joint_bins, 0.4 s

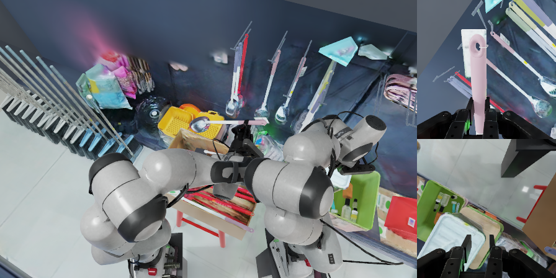R joints -87 -37 53 -158 34 126 116, 278 -522 935, -4 -1 -100, 0 100 -1, 30. L joints 15 -1 -70 -144 141 122 -110, 454 -139 1071, 92 -39 -3, -28 -59 -76, 19. Camera -154 39 1988, 51 0 -86, -5 -100 -2

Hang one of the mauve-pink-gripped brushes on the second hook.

128 128 128 128 128 128 128 86 134 162 139 159 161 151 104 1
